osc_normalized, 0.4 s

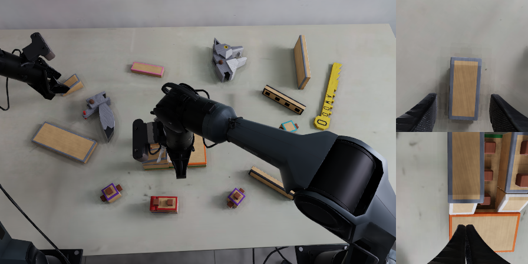R 260 26 97, 7 3 -100, 100 7 7, 0. L 490 365 45, 29 -41 -86, -82 -57 -1, 51. Camera 4 0 717, 44 -3 -90, -2 -100 2

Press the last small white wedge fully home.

[0.014, 0.015, -0.074, -0.057, -0.056, -0.013, 1.00, 0.000, 0.000, 0.000, 0.000, 0.000, 0.000, -0.04]
